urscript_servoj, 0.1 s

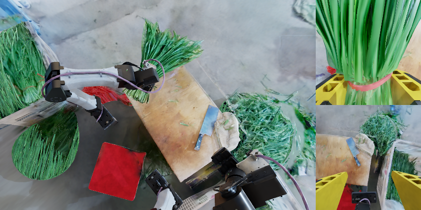R joints -12 76 98 -82 -5 -11, 276 -325 311, 51 -2 -86, 0 -100 3, 94. L joints -29 81 62 -53 -22 -44, 292 187 135, 43 19 -88, 32 -95 -4, 53. Camera 105 -113 898, 19 21 -96, 75 -66 0
servoj([-0.2117, 1.3284, 1.7143, -1.4340, -0.0879, -0.1994]) # right
rq_move(0) # right
servoj([-0.5049, 1.4123, 1.0824, -0.9259, -0.3812, -0.7599]) # left
rq_move(113) # left

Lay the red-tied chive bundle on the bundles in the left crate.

servoj([-0.3630, 1.3203, 1.0364, -0.9188, -0.3373, -0.6772]) # left
rq_move(218) # left
